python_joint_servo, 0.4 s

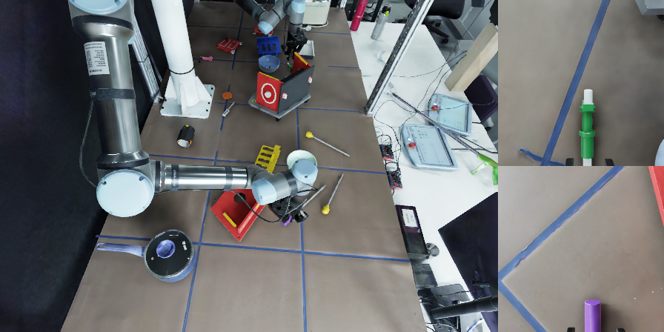R joints 69 -84 82 -70 130 -199, 535 -684 68, -2 -2 -100, -72 69 0, 41. L joints -50 -115 -87 -104 -123 18, 562 355 69, 1 -1 -100, -94 -34 -1, 30. Camera 404 -1125 1024, -3 57 -82, 100 7 1
right.servo_j([1.205, -1.474, 1.427, -1.219, 2.270, -3.478])
right.gripper.move(0.041)
left.servo_j([-0.872, -2.012, -1.510, -1.811, -2.147, 0.317])
left.gripper.move(0.030)

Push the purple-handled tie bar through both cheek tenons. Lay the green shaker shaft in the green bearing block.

right.servo_j([1.162, -1.455, 1.339, -1.127, 2.255, -3.426])
right.gripper.move(0.040)
left.servo_j([-0.842, -2.026, -1.423, -1.902, -2.129, 0.287])
